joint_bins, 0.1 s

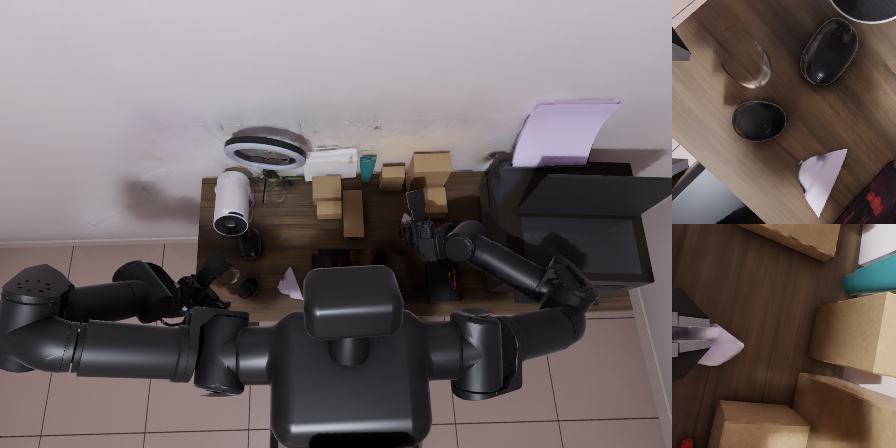R joints 155 -119 -125 -120 -92 34 -50, 383 -201 70, 50 11 -86, 21 -98 0, 10. L joints 2 121 -51 -144 71 17 8, 179 343 130, 18 -19 -97, -71 -70 0, 72. Camera -40 22 1332, 33 -1 -95, -3 -100 0

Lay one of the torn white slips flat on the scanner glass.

123 133 122 116 111 132 115 0 128 128 128 128 128 128 128 173
